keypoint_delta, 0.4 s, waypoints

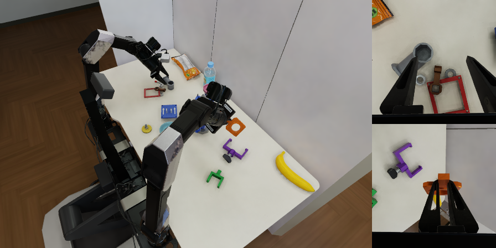R 154 614 524, 53 71 46, 63 -69 35, 14. L -108 735 921, 61 79 -4, -9 1 -100, 68. Camera 831, 0 77 64, 100 0 0

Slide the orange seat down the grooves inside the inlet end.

R479480540497470543487493519 L486498516402542495420544502
